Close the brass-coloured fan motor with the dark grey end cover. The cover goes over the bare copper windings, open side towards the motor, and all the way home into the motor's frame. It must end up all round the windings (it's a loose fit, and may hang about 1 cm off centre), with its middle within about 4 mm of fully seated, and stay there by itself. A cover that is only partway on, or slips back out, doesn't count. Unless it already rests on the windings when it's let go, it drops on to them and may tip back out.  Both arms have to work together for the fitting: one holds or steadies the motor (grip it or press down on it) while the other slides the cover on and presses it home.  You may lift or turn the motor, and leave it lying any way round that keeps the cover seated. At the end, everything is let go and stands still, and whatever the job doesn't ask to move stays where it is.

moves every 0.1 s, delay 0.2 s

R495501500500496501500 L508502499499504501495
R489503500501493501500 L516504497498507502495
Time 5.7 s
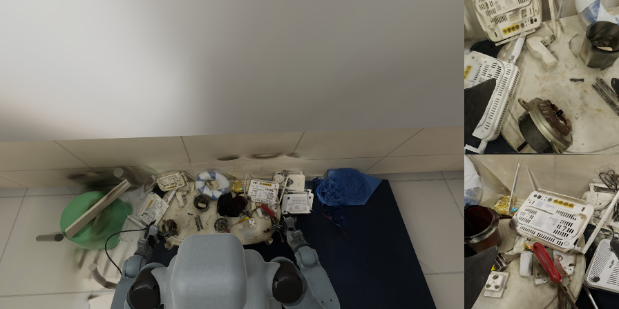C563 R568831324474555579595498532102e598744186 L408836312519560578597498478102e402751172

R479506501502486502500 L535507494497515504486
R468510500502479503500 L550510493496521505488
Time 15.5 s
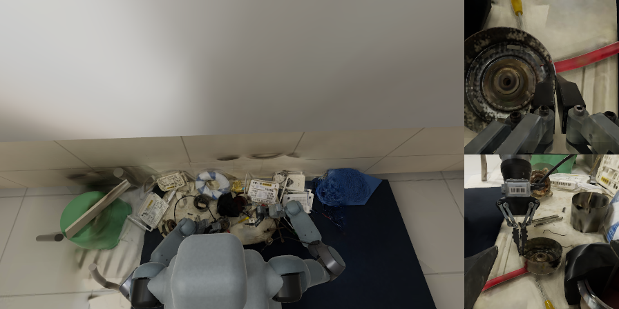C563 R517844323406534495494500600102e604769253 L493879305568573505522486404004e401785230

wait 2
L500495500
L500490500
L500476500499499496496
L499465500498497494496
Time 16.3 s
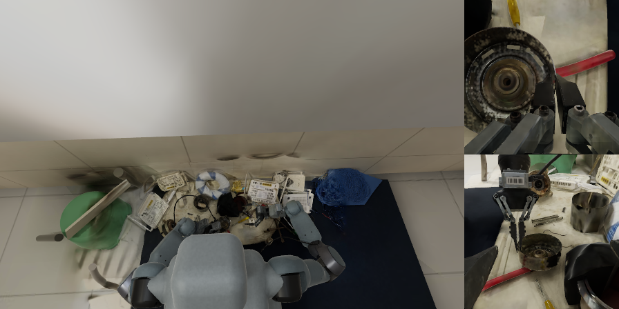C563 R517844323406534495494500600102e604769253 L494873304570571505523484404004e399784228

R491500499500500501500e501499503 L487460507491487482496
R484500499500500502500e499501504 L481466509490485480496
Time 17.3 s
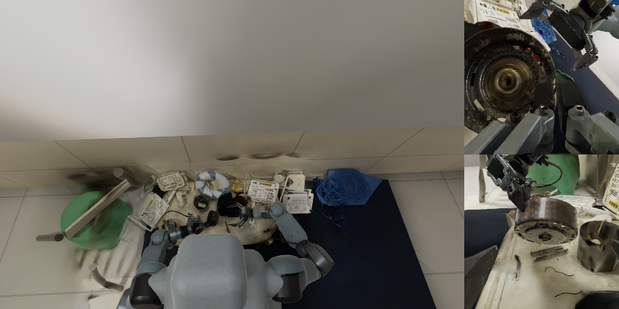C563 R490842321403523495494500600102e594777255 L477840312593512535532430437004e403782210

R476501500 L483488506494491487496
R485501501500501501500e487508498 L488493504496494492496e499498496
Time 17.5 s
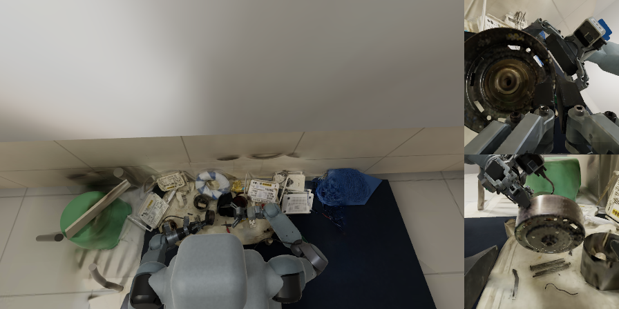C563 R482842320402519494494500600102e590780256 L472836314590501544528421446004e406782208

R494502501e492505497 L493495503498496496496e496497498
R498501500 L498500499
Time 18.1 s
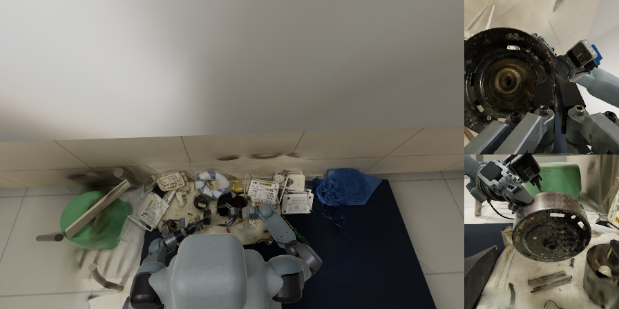C563 R476842320402517495495499600102e585783256 L469834315586495551523415452004e407782206

L498498501
L498498501
L499498501
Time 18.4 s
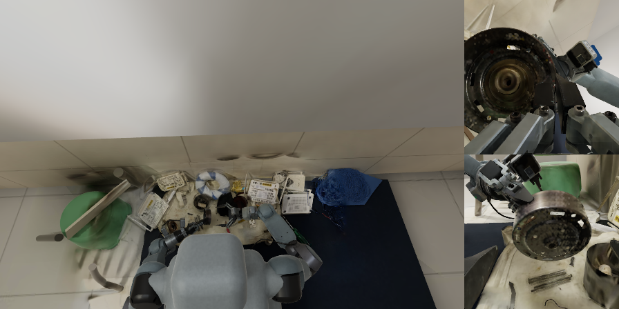C563 R476842320402517495495499600102e585783256 L469834315586495551523415452004e407782206

hold
hold
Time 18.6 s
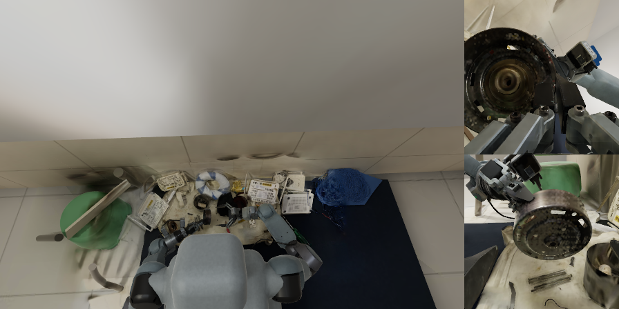C563 R476842320402517495495500600102e585783256 L468834315586495551523415452004e407782206

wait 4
R497501500
R493502500500499500500
R484504500
R478506500500498500500
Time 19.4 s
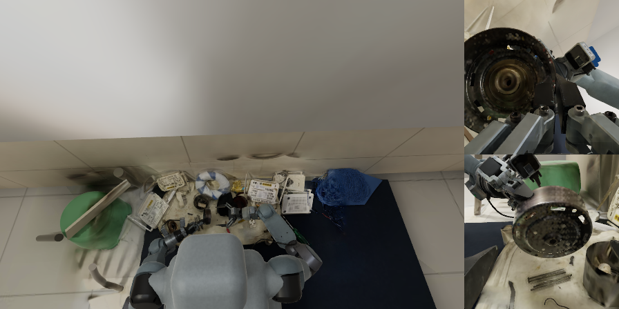C563 R476843320402518495495500600102e585783256 L468834315586494551523415452004e407782206

R476505499
R478504500
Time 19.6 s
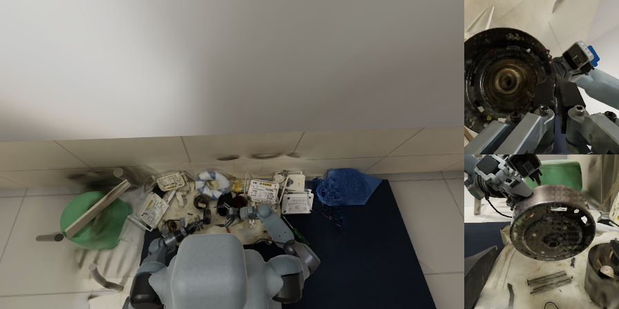C563 R472844320402518494494500600102e583784257 L468834315586494551523415452004e407782206

R484502500
R490501500
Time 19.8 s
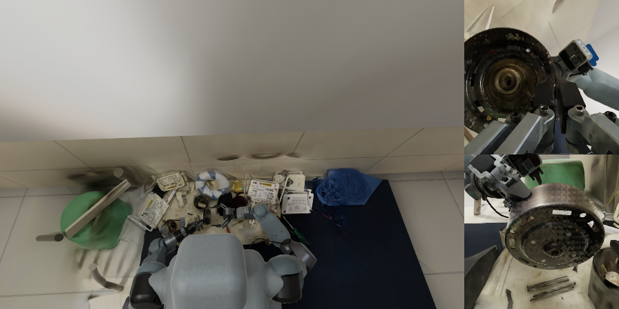C563 R467845320402518493493500600102e580785258 L468834315586494551523415452004e407782206

R495500501500500500478
R497500500500500500478
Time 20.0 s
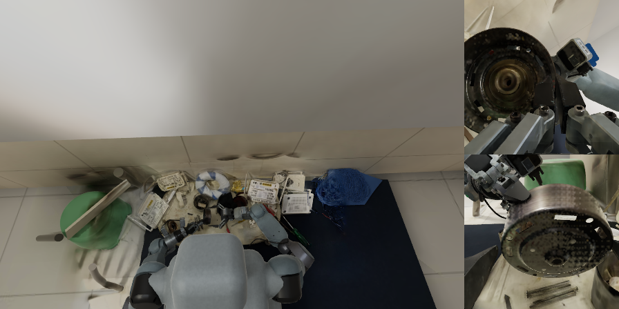C563 R465845320402518493493500600102e578786258 L468834315586494551523415452004e407782206

R498500500500500500484
R499499499500500500488
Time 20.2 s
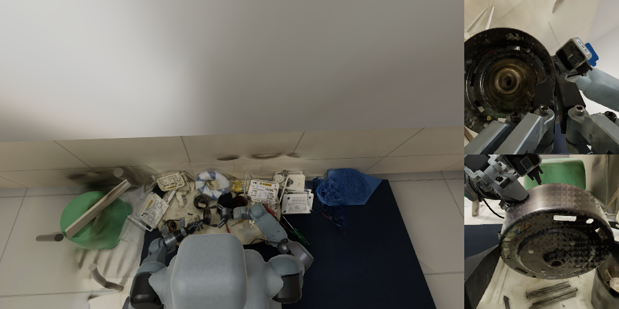C563 R464846320402518493493500600094e577786258 L468834315586494551523415452004e407782206

R499499499500500500488
R499499499500499500488
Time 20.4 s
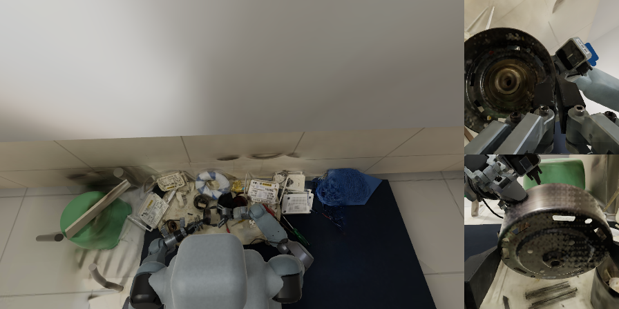C563 R464846320402518494494500600093e577786258 L468834315586494551523415452004e407782206

hold
hold
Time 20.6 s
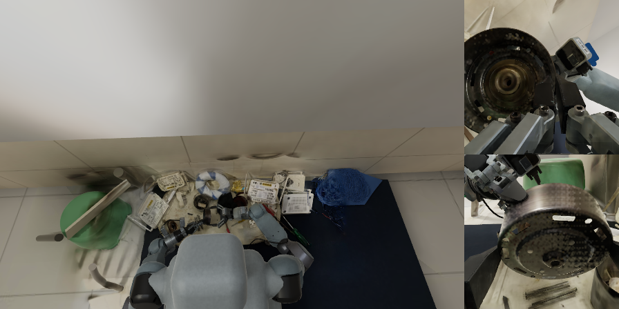C563 R464846320402518494494500600093e577786258 L468834315586494552523415452004e407782206

hold
hold
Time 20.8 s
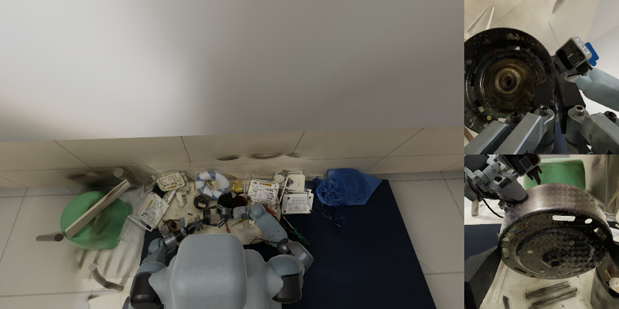C563 R464846320402518493493500600093e577786259 L468833315586494551523416452004e407782206

L500500499500500500518
L500500499500500500518
L495501498500500500516
L491502495500500500507
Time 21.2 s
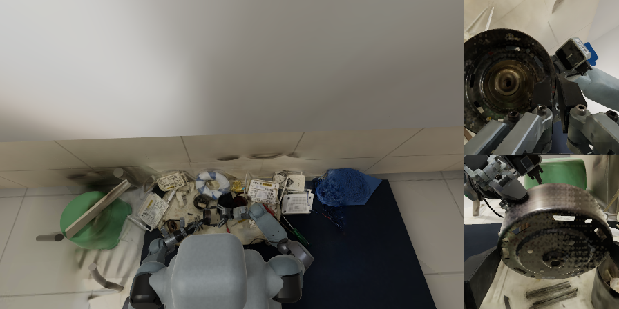C563 R464846320402518493493500600093e577786259 L468833315586494551523416452011e407782206

L478505491500501502509e482491500
L469507488501501504508e475487500
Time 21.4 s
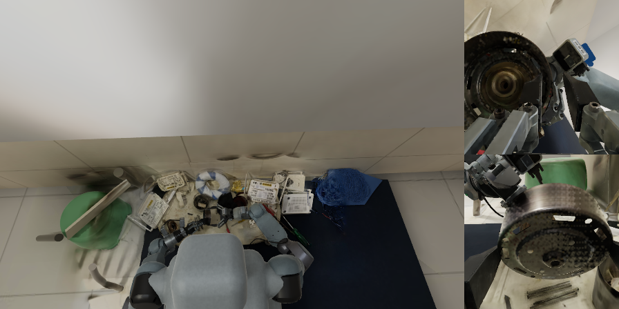C563 R464846320402518493493500600093e577786259 L468833315586493551522416451021e406781206

R498501501501500498490 L456511486504503510515
R496503500501499497490 L450513486506504513512
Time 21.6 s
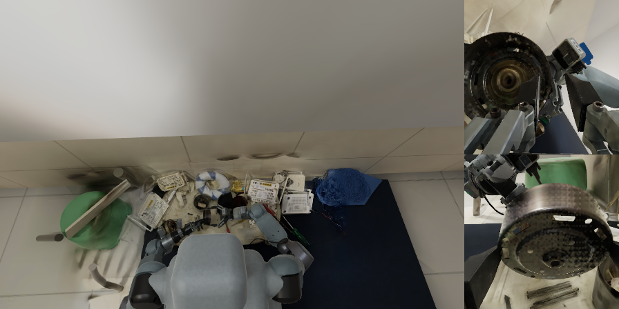C563 R464846320402518493493500600093e577786259 L463833313586494551523416450026e402780205

R492506499502497493490 L439515491508505518520
R489510499504496489490 L436516492509506521515e460474511
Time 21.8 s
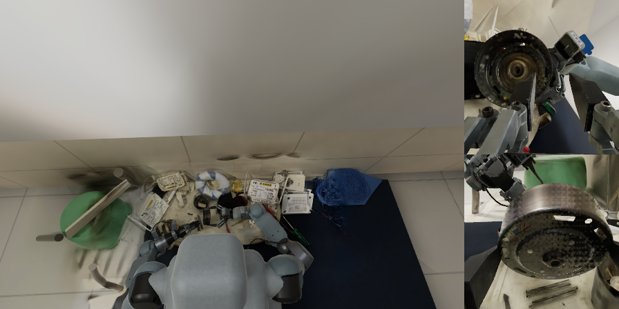C563 R463846320402520493492500600093e577786259 L454834310588498548528420446034e396776206

R485508499505495488490 L433515493510506521521e459471513
R485510499505494487490 L435515491510507521514
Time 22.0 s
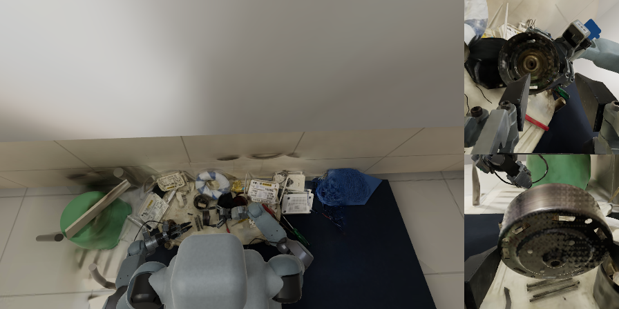C563 R462849319404527491490499599093e577786260 L442837307589508545536428440046e389772207

R484511499505494487490 L436517490510507521521
R483509499505494487490 L434515493510506521515
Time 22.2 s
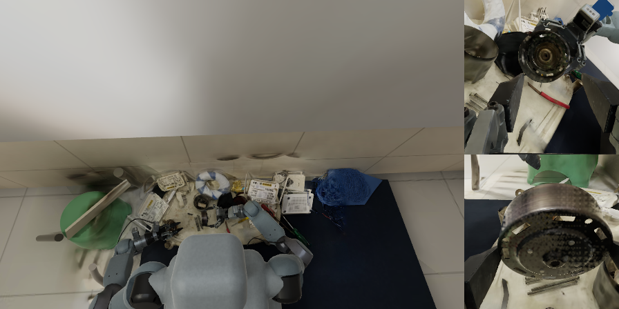C563 R459852319408536488486496599093e577785262 L429839305589518541543439433057e381766209

R484510498505494486490 L437517494510506521520e475474511
R484510499505494486490 L441519494511506522514e477474511
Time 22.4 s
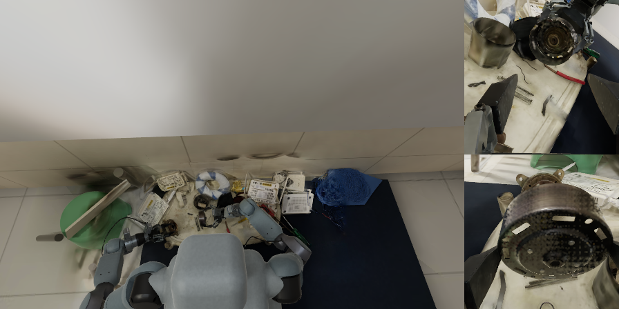C563 R456855318412546486481494598093e576785265 L416842303588529538548451427069e376761211

R483510498505494487490 L460531495511507523516
R483511498505494487490 L476539497511507523511
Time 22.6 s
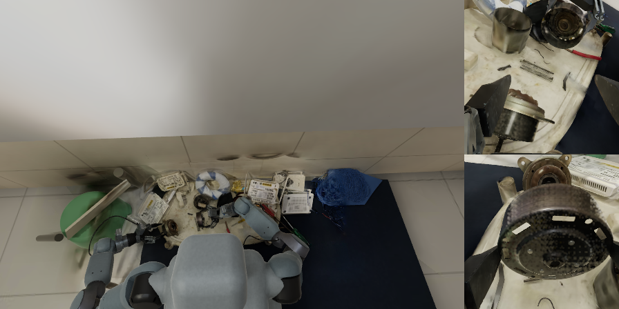C563 R454858318419556484477493597093e573785268 L403845302584539537551466421080e371757213

R485510498504494487490 L494541500511507522511
R486509498504495488490 L503541502511507521507
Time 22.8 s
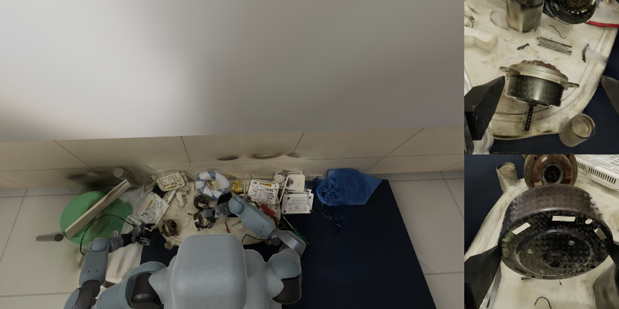C563 R451861317425564484472492596093e570785272 L396852301578551536551481416090e369754214

R490507500503496492490 L509530501508506514506
R494504499501497495490 L508519500505503508500
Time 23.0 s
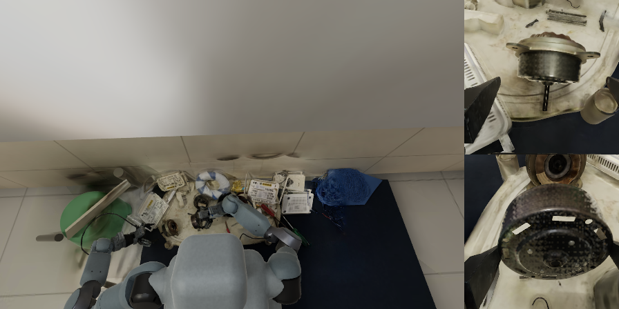C563 R448863317432572483468492594093e567785275 L394861301570561537549496413096e369754213

R500504501501499497490 L502509500503501504500
L502503499
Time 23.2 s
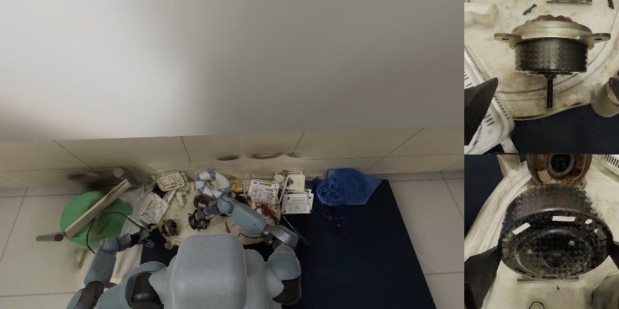C563 R446864316436575483465492593093e564785278 L396867301566566537545505411099e370755212

L500502499
hold
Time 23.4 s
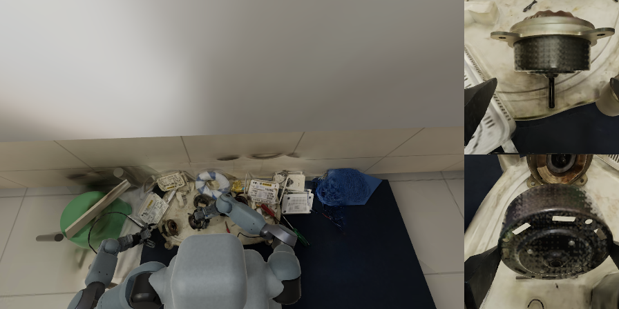C563 R446864317438576483464492593093e563785278 L396868301565566538545507411100e370755212

hold
hold
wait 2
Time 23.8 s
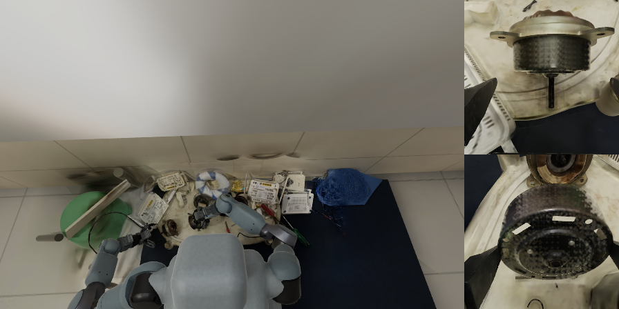C563 R446865317438576483464492593093e563785278 L396868301565566538545507411100e371755212

hold
L502502501497501500500
L505503502495502501500
L511504507492503501500
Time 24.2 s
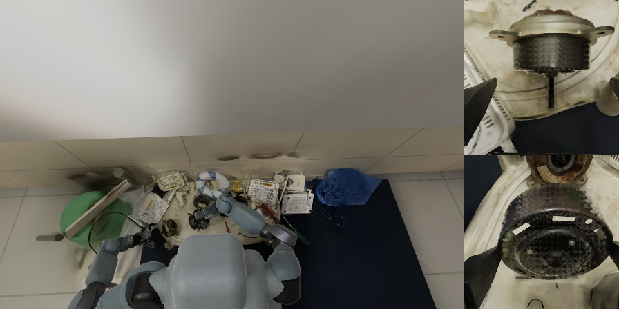C563 R446865317438576483464492593093e563785278 L397869301565567537545507411100e371755212

L516506508488505502500
L517509511490505502500
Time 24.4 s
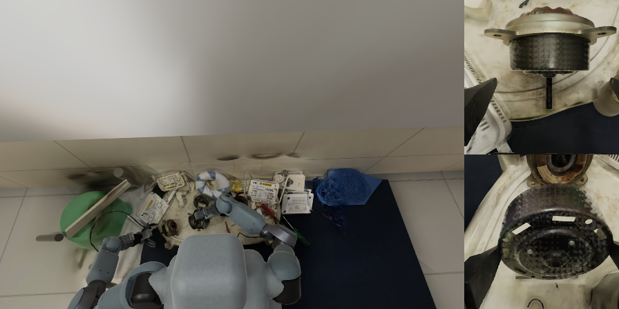C563 R446865317438576483464491593093e563785278 L398870301565569533543502410100e370756214

L518511511492504501500
L515515507495502500500
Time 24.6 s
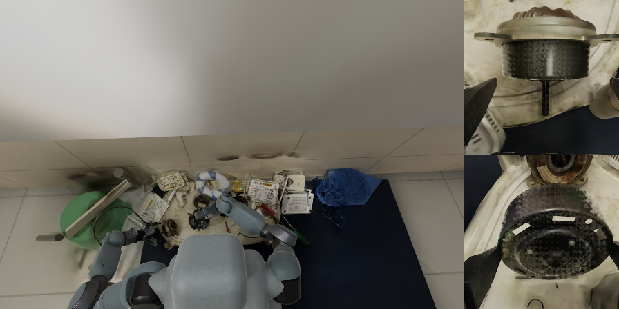C563 R446865317438576483464491593093e563785278 L401872303565572524540495409100e371758218

L511515507
L506512502
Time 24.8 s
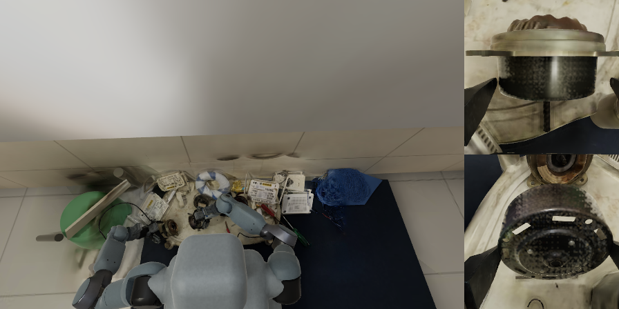C563 R446865317438576483464491593093e563785278 L404874305565574519538490408100e372761222

L503507502
L500503502500499500474
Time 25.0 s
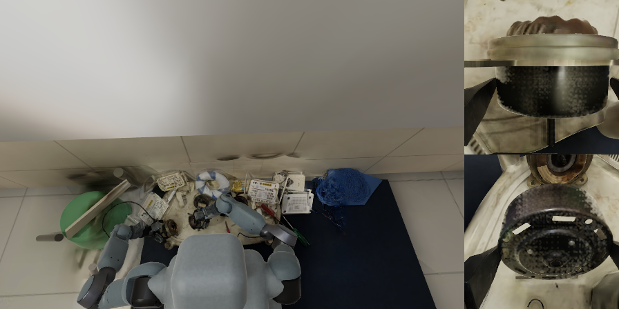C563 R446865317438576483464491593093e563785278 L407877306565574518538490408100e374764224

L501501502500500500475
L500500501500500500481
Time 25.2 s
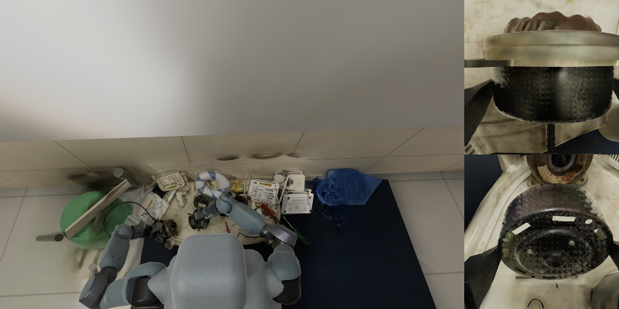C563 R446865317438576483464491593093e563785278 L407879306565574518538489408097e374765225

L500500500500500500484
L500500500500500500484
